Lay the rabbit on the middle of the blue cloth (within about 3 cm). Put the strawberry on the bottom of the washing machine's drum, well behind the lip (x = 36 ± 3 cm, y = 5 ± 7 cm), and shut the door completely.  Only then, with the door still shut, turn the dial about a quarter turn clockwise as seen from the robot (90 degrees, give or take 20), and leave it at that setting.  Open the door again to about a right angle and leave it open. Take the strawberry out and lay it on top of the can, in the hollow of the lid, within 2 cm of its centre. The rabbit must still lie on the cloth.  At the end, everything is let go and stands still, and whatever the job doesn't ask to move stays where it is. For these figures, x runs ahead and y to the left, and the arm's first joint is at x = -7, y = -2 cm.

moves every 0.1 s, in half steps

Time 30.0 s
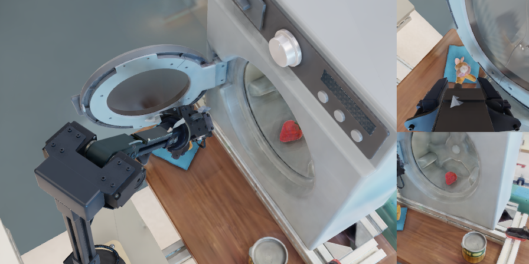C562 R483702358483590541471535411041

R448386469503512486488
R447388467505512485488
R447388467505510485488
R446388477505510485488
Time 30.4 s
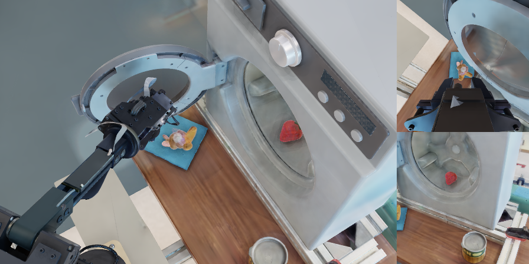C562 R473681352495591542464537414024

R448388487505510485488
R446388512505512485489
R446390531505512485491
R448404553503508486493
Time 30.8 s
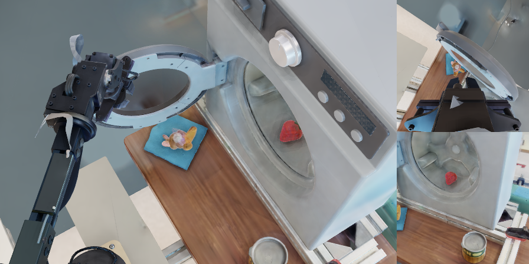C562 R464659355509590544458543420007

R451416565503510486500
R459454572498506489495
R464482571498502492500
R477498561497504495500
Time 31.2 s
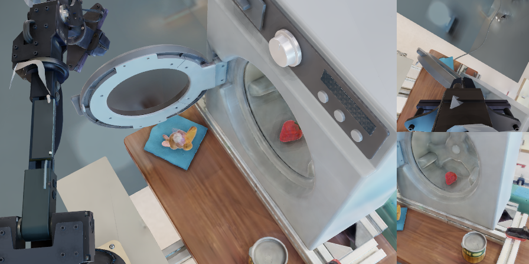C562 R457650367516588544457547423000

R482516558
R487532559
R495528541496500498504
R503540517
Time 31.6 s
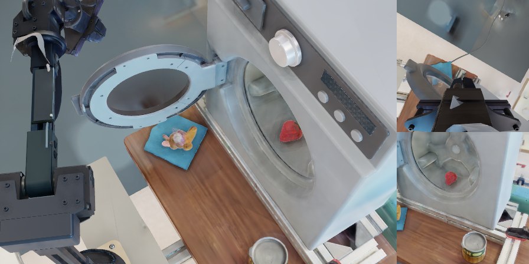C562 R454654378517589542457545422000

R511552503
R519546470
R527530441
R532508429498506497500
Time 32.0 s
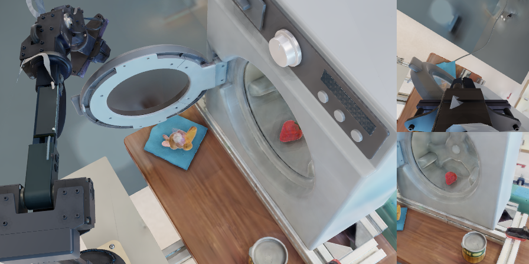C562 R455662372517589541458545421000

R535496427500510496500
R536496424500510496500
R529496447501508497500
R535498450500508496500
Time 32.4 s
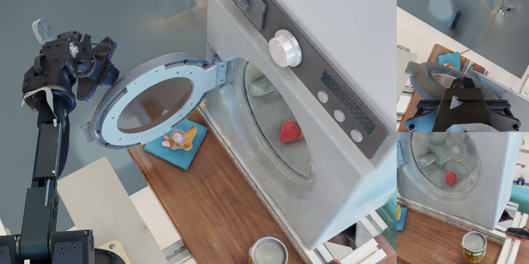C562 R460662361520588542456546423000

R543500441497508495500
R553500430496510493500
R541500449497510495500
R545500454499510494500
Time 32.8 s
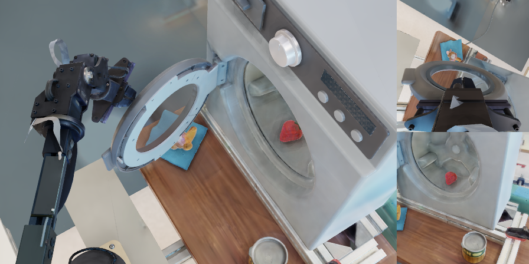C562 R467661352525588541455548424000

R554500450499508494500
R565500441500512493500
R549500458501512494500
R554500465505510490500
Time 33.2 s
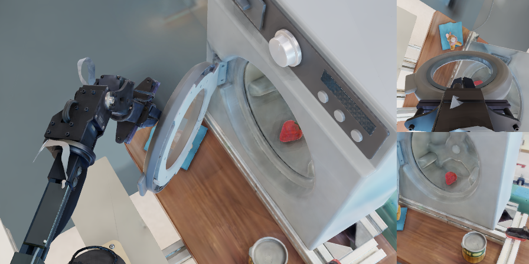C562 R478661343531586539456550425000

R563500466511506484500
R576500460515510482500
R556500468509512488500
R557500474509512488500
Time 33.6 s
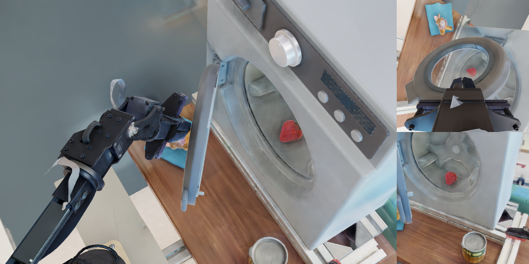C562 R489661339541579545460560430000

R567500483510506482500
R582500478512512478500
R558502481508512486500
R555506487504512488500
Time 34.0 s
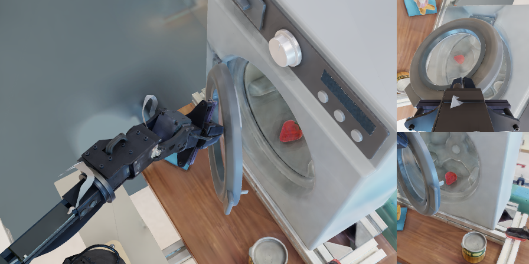C562 R501660337553569550467570437000

R564504498506508482500
R569506498506510482500
R551506495504510488500
R541504498504506491500
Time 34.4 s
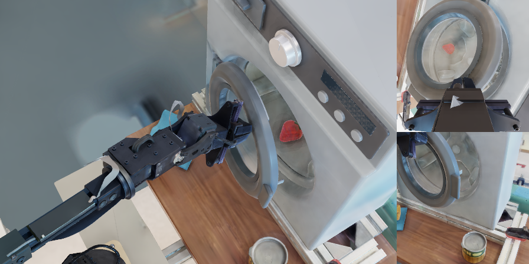C562 R511660338562560550474576441000

R536504501502506492500
R533506501501506494500
R523504500500504493500
R522502498501504494500
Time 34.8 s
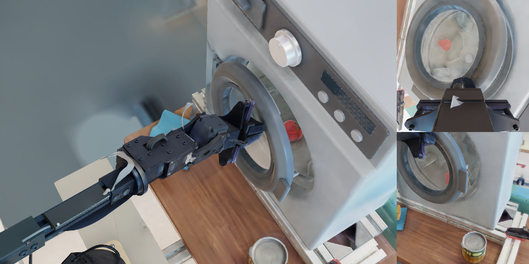C562 R516662339565558550476578442000

R519500500500504496500
R519502500500504496500
R519500500501504494500
R519500500
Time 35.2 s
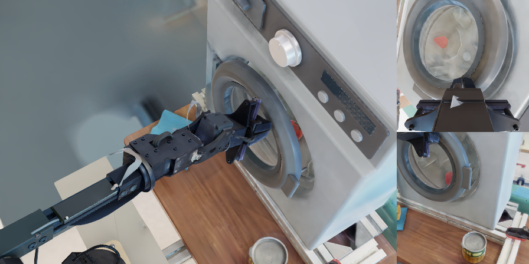C562 R518662340567556549477579443000

R516500500500502496500
R513498499
R512498497
R512498497
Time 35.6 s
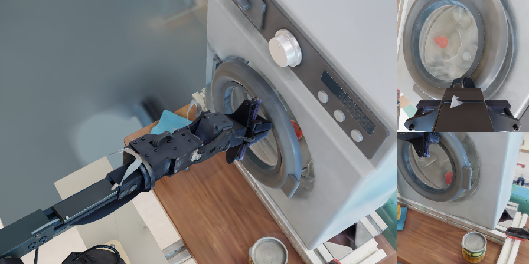C562 R518662340567556549477579443000

R511498498
R512498497
R512498497
R512498497
R512498497
R492474495503502482514
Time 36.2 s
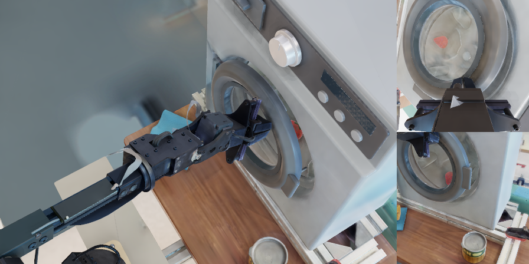C562 R518662340567556549477579443000

R474448492506502464514
R473416505506496449527
R472392519510494440518
R479392534509494443524
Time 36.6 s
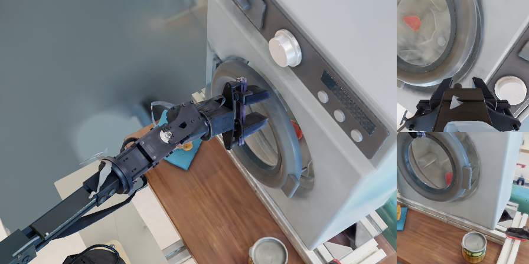C562 R516647341582527551506584446032

R487394536508496444516
R501420537508496460513
R519448531508500474505
R519478516502502487500
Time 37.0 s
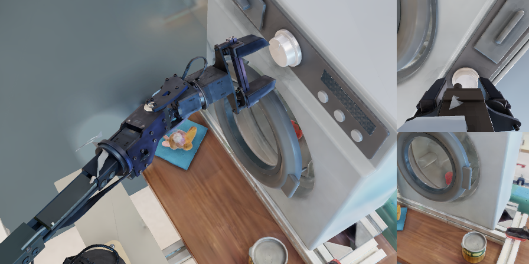C562 R517632348584502554529582451047

R509496504
R504498495
R504498495
R504498495
R502498496
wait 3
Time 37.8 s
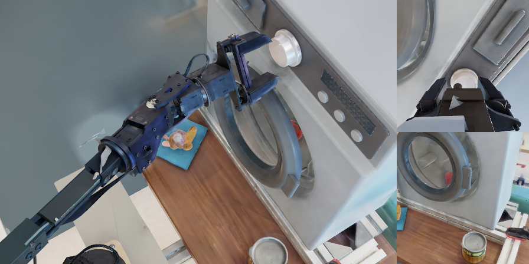C562 R517632349584502554530582451047

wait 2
R507500503
R511500507
R512502509
R509504504
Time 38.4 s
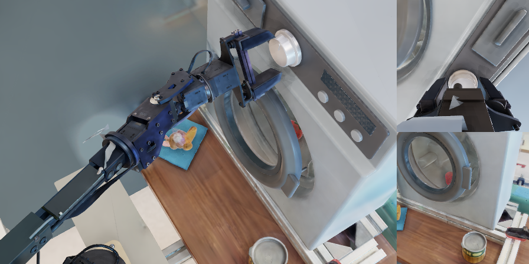C562 R518631350584501554530582451047

R511504503
R513502506
R513502506
R508504505499500503494
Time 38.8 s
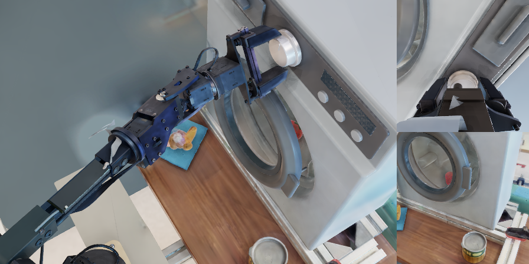C562 R520631351585500553530582451047

R504504500499500503494
R503504501501500502488
R503504501501500502494
R503506501499500503494
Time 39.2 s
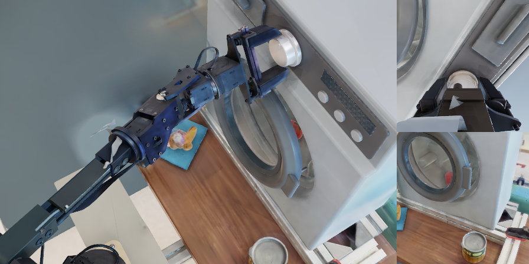C562 R520631351585500553530582451047

R503506501499500503494
R502504499499500503504
R502504499
R503504501
hold
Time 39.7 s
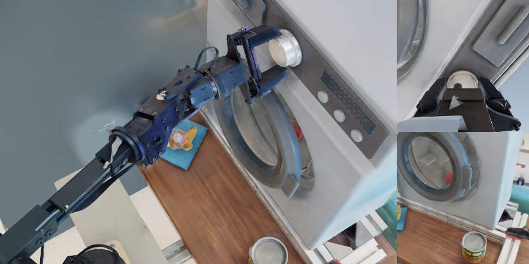C562 R520631351585500553530582451047

R503504501
R502504499
R503504501
R503504501524500516500
R502502499549500531500
R502504499569500544500
R503506501582500553500
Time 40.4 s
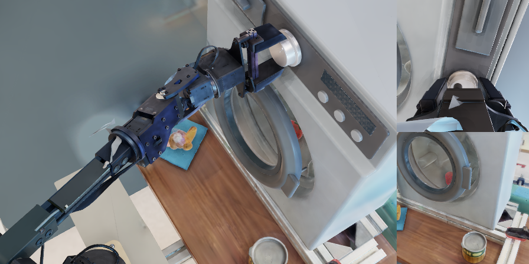C562 R520630351585500553508599488047

R502506499586500555500
R502506499586500555500
R503508501582498553500
R504508500578500551500
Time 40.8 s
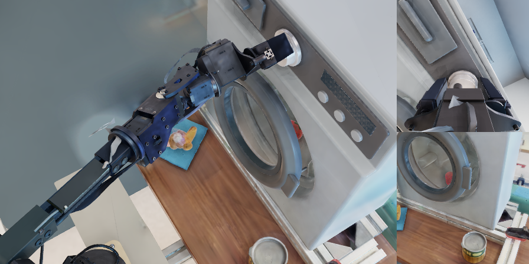C562 R520629351585499552470582550047

R504506500562500540500
R503508501550500532500
R503508501525500518514
R501508502504500507500
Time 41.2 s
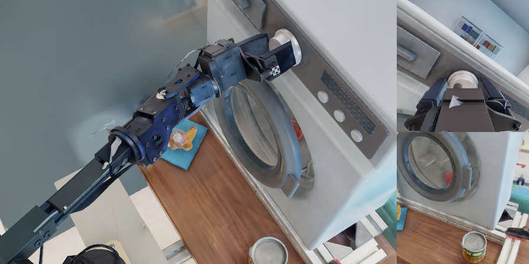C562 R521629350585499552457557570047

R501508502
R501508502
R499508503
R499508503
R501506502
hold
R499504503
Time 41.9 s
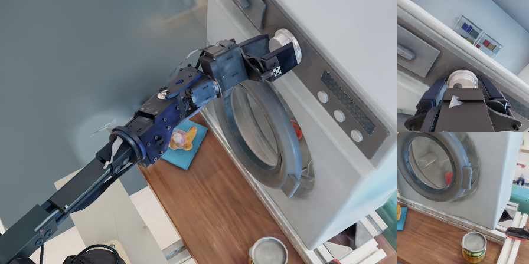C562 R521630350585499552458557570048

hold
hold
R480504486
R460504473
R465512470497498511500
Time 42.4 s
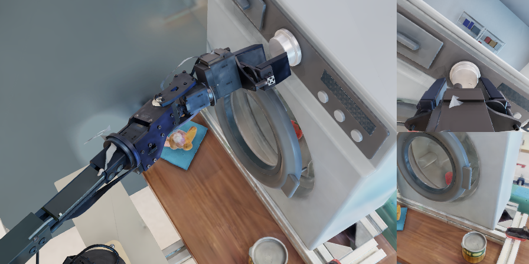C562 R518633348586504551456557569048

R474512476497494523500
R485514476495494531500
R492518475494494532500
R497514472495498531500
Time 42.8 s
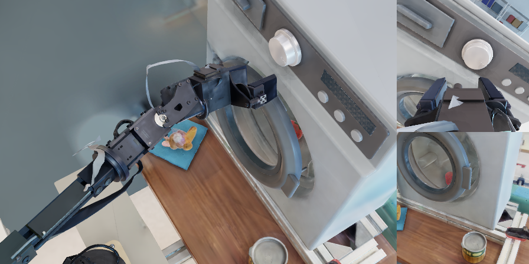C562 R515640345579527554440550563048

R498514471495498531500
R501514471495498531500
R503516467494502532500
R507528461491498531500
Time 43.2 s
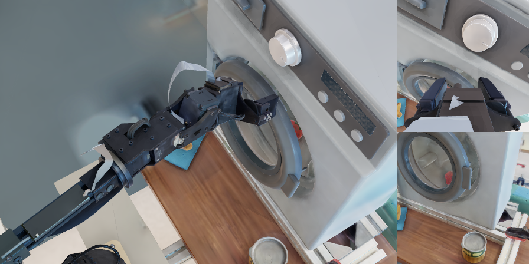C562 R514646340566550556425534557048

R510540459488490531500
R521548450488490526500
R527556448487490524500
R523546458491494520500
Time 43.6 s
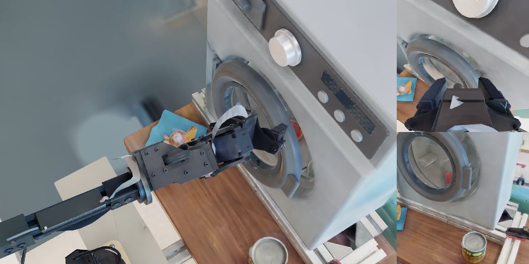C562 R517655333551564557415525547048

R523548460489492521500
R522554459488486522500
R520544464491490520500
R520544464491492520500
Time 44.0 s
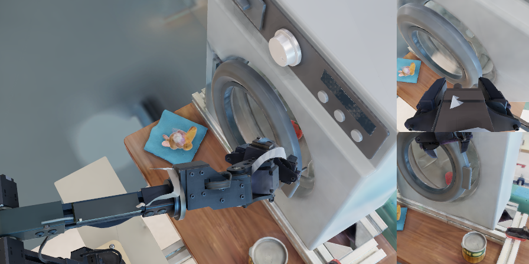C562 R520665327537574556409516538048

R521550461490486522500
R517542466491488520500
R520540471492490517500
R516536476492486517500
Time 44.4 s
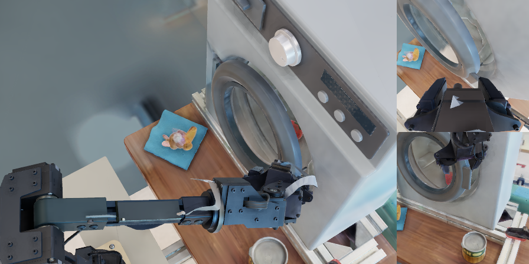C562 R524674322519582554404504528048

R514532480493490516500
R510524494494494509500
R508520505495496503500
R505516509
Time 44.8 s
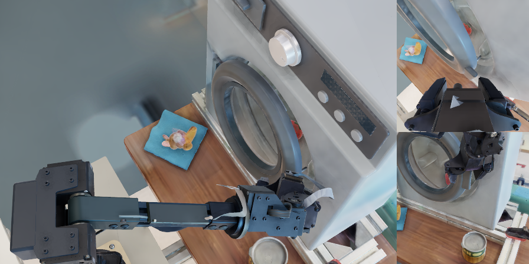C562 R526680320511584553403497525048

R505510511
R505504516
R503502517
R502502515
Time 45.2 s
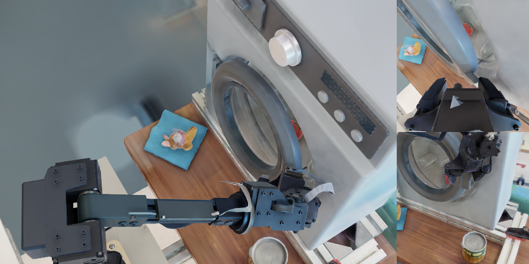C562 R527681323511584553403498524048

R502502515
R502500515
R502498508
R500498504
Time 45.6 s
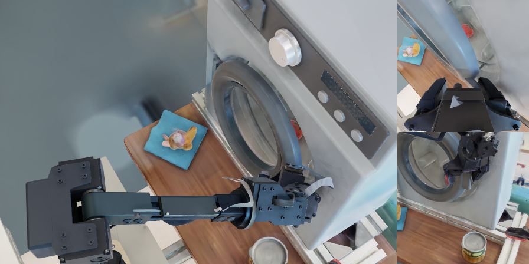C562 R527682324511585552403498523048

R499496503
R499494503
R501496502
R501496502
R499496503
R499496503
hold
R479498489496490500500
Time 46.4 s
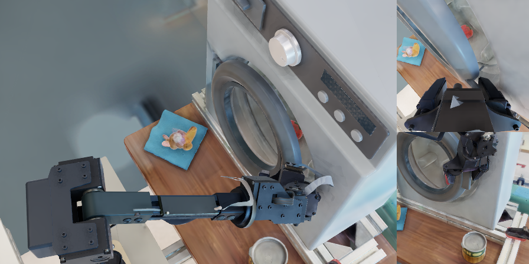C562 R527682325511585552403499523048

R459498476489482502500
R441498468488476503500
R429496464486472504500
R445496471489478502500
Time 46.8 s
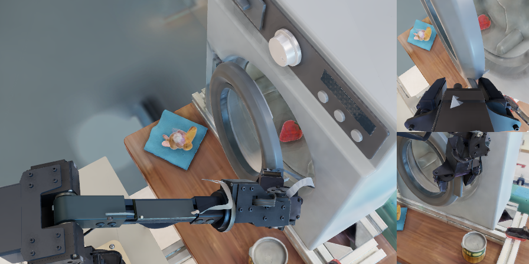C562 R518681320504589546400501508048

R445498475489478502500
R432500474485474502500
R438498479488478503500
R437498485489478502500
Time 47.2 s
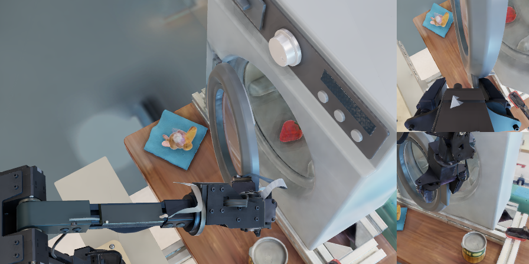C562 R507681315498592539400501494048

R426498487488474500500
R433498490490476499500
R431498498490476499500
R424498502491476501500
